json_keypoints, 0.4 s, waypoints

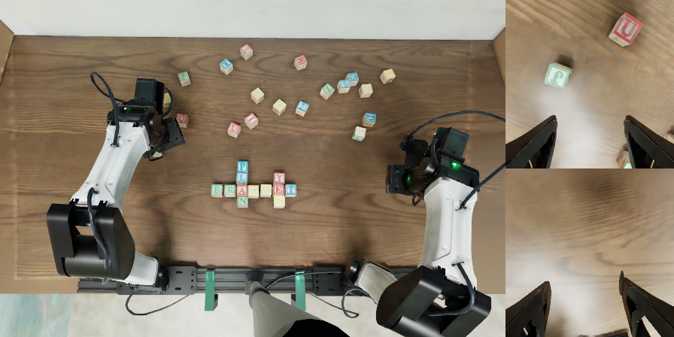R 242 -364 127, 22 -10 -97, -9 -99 9, 60. L 348 237 112, 21 2 -98, 37 -93 6, 59. Camera 29 18 909, 30 -1 -95, 1 -100 1
{"right": {"points": [215.7, -351.3, 243.6, 245.5, -324.2, 123.8, 238.0, -403.5, 130.6]}, "left": {"points": [321.9, 234.1, 229.5, 362.4, 199.8, 114.7, 333.0, 273.2, 109.8]}}

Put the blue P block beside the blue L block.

{"right": {"points": [215.6, -351.3, 243.4, 245.4, -324.1, 123.5, 237.8, -403.6, 130.4]}, "left": {"points": [318.0, 251.3, 241.0, 362.9, 215.3, 128.3, 330.8, 288.7, 120.8]}}
